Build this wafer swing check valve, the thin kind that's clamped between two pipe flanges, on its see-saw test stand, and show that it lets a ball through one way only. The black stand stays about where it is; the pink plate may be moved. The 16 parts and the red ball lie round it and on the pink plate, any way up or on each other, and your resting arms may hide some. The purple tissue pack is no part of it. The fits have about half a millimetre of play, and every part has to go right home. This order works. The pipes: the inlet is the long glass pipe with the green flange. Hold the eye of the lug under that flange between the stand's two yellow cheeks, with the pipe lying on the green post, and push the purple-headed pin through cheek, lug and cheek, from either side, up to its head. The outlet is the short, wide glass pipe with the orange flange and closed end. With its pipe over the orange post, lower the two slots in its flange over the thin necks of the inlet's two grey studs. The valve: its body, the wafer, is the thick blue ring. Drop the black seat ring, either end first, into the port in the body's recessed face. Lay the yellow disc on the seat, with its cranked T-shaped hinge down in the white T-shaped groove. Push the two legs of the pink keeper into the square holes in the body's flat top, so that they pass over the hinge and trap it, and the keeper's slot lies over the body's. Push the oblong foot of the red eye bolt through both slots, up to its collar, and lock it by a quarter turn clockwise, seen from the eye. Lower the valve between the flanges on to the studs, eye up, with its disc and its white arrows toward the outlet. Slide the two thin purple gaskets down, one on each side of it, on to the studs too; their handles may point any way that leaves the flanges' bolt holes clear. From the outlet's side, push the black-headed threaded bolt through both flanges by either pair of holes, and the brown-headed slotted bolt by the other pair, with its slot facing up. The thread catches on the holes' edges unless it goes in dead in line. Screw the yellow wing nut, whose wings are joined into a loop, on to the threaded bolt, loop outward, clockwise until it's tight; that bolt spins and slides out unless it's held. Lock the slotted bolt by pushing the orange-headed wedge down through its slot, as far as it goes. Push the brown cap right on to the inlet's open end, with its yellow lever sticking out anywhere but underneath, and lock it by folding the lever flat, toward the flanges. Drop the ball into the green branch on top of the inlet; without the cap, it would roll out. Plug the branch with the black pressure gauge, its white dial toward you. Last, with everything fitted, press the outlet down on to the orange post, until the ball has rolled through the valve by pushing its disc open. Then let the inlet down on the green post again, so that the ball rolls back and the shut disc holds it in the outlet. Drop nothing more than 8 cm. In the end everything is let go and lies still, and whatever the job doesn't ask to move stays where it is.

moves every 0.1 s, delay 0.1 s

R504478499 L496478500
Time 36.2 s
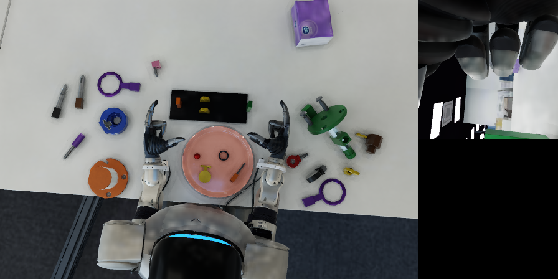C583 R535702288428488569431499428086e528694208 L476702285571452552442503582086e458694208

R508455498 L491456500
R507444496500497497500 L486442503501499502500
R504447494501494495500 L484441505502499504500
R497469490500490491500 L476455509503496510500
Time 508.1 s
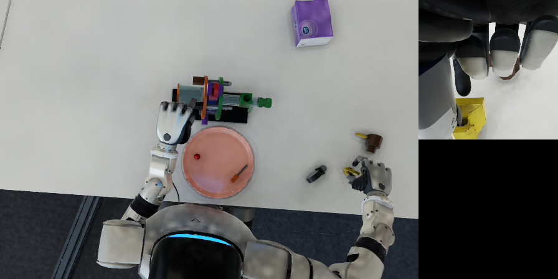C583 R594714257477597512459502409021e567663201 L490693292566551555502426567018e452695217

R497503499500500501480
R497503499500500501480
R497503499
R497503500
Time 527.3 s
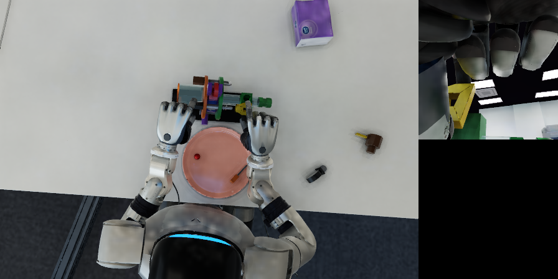C583 R521693291476548584488585448036e549687216 L490693292566551555502425567018e452695217

hold
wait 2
R499499500
R498498500500500499490
R496497500
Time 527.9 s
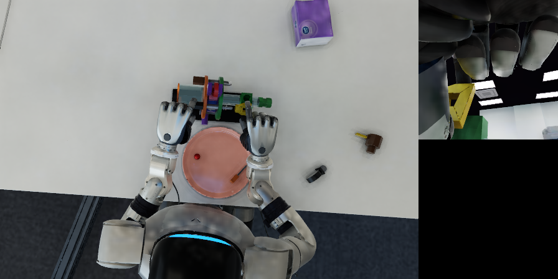C583 R521693291476548584489585449036e549687216 L490693292566551555502425567018e452695217

R495498500501500498490
R495498500
R495498501
R496499501
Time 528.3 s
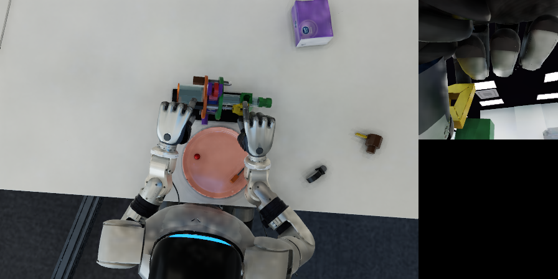C583 R519693291476548585490586449036e549688216 L490693292566551555502425567018e452695217

R495499501
R497499501
R498499501
hold
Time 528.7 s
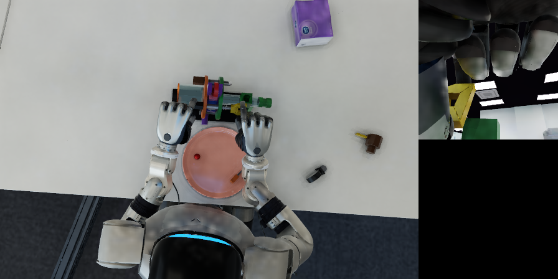C583 R518693291476548585490586449036e548688216 L490693292566551555502425567018e452695217

hold
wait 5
R499500500
R497499500
R497499500
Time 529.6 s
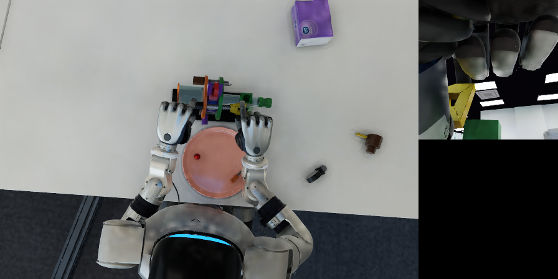C583 R518692291476547585490586449036e548688217 L490693292566551555502425567018e452695217

R496499500
R496499500
R495499500499500501490
R496499501
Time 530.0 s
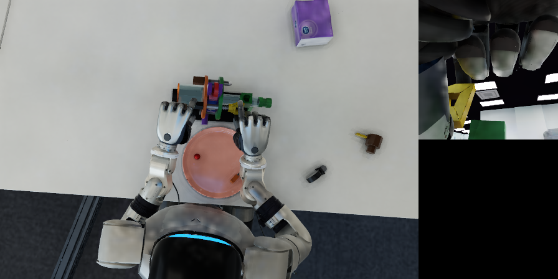C583 R517692291477548585490586449036e547689217 L490693292566551555502425567018e452695217

R497498501
R498500501
R498501500
R498500499
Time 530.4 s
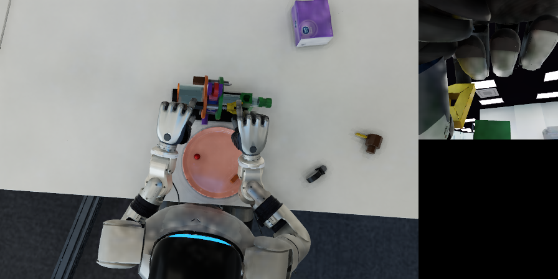C583 R516692291476548584489585449036e547689217 L490693292566551555502425567018e452695217

R498500498
R497499499
R498498500
R497499501
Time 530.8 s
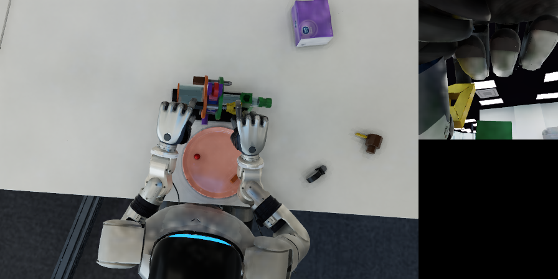C583 R515692291477548585489585449036e546689217 L490693292566551555502425567018e452695217

R496500501
R495500500
R495500500
R495500500
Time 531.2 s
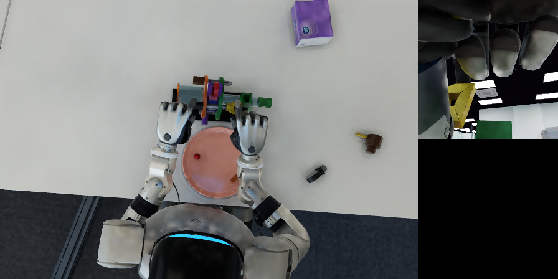C583 R515692291478548585490585449036e546689218 L490692292566551555502425567018e452695217

R495500500
R496500500
R496500500
R496499500
R496499500
R496500500
R496500499
R497499500
R497499500
R497499500
R497499500
R497499500
R497499500
R497499500
R497499499
R498499500
R498499500
R498499500487498501490
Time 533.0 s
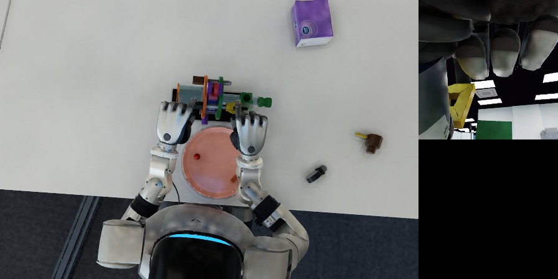C583 R515692292478548585490585449036e546689218 L490692292566551555502425567018e452695217

R498499500475496502490
R497497499466496503490
R498498499464497503490 L502500500
R498499499463497503490
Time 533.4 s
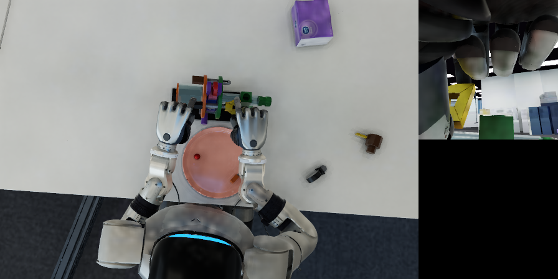C583 R515692293475570567491567426036e550686221 L490693292566551556501426567018e452695217

R499500499464497503490
R499500499463498504490 L502500500
R500500499463498504490 L502500500
R500501499462498504490 L502500500
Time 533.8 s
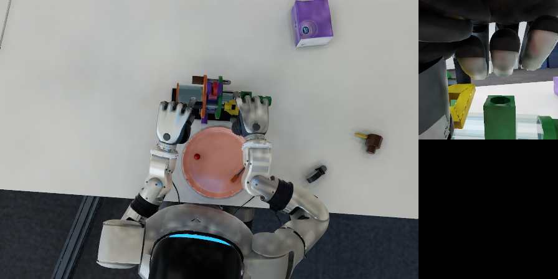C583 R514691294471593524493523403036e554677234 L490693292566551556501426567018e452695217

R500501499462498504490 L502500500
R500501499462498505490 L502500500
R500501499462498505490 L502500500
R501501499462499505490 L502500500
